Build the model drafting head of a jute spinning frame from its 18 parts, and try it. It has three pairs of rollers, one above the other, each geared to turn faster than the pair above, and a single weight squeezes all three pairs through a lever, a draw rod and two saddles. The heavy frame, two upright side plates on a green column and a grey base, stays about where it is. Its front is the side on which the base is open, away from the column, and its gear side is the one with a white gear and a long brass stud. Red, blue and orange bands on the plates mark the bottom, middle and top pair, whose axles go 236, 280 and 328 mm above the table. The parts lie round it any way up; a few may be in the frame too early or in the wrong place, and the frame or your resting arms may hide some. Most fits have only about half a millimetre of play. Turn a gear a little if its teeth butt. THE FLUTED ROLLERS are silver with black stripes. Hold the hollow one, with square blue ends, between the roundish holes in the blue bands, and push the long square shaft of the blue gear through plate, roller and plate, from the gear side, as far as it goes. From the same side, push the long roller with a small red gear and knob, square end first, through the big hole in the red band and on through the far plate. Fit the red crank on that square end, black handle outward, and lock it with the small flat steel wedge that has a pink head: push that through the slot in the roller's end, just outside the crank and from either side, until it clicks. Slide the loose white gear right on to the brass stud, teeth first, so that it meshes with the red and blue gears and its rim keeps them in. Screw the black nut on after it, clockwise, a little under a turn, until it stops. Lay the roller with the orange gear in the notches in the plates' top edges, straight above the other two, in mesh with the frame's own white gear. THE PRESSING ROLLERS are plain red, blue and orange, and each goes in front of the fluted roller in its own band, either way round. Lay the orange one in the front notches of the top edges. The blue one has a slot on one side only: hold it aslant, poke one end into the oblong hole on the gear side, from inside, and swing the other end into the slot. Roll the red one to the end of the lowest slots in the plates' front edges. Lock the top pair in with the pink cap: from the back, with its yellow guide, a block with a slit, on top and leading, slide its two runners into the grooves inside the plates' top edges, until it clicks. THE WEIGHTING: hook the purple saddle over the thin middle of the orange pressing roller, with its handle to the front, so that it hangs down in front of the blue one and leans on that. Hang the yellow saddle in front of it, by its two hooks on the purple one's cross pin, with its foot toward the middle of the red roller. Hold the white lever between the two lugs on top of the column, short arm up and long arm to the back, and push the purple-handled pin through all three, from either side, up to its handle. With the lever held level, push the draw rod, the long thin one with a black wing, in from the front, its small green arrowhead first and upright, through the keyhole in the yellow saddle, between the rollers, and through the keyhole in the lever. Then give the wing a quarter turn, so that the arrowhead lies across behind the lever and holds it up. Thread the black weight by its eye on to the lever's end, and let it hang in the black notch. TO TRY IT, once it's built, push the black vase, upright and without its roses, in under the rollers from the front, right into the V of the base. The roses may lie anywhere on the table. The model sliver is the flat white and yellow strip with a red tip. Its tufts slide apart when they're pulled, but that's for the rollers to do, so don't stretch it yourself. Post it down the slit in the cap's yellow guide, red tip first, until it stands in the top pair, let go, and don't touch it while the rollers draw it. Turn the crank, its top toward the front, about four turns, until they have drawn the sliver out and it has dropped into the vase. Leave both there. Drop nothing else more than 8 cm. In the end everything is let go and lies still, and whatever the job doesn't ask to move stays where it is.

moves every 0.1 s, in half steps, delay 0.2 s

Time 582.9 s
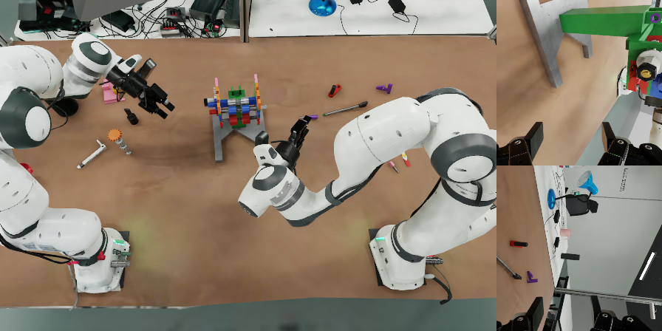C567 R550719381557514581499402518056e601637322 L430742403571555455557419490063e369637335

R578474528477540516500 L451534510488534541500
R580474537477542519500 L451534513486536543500
R558478530482534515500 L462528516490528535500
R555480532481534518500 L460528518490528535500
